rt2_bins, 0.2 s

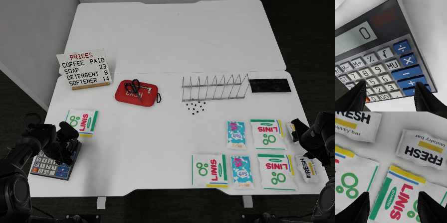R 258 -471 143, 7 -21 -98, -94 -33 0, 51. L 253 423 83, 2 24 -97, -59 -78 -20, 52. Camera 14 -7 861, 48 2 -88, 0 -100 -2

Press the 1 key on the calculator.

0 128 128 128 128 128 128 122 123 150 125 136 132 136 123
